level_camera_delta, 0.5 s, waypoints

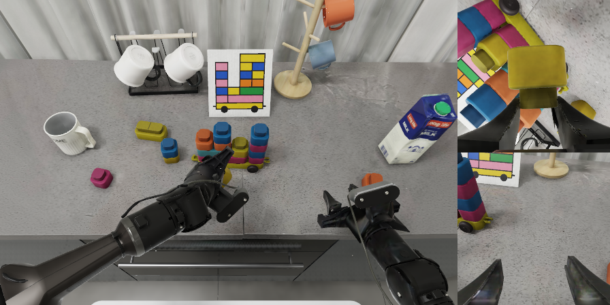R 249 562 266, -17 45 88, 98 -3 20, 59. L -39 573 331, 11 69 72, -64 60 -48, 24. Camera 697, 1 84 55, 100 -1 0

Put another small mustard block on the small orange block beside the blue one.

R500500500500500500501 L481457525524524540476
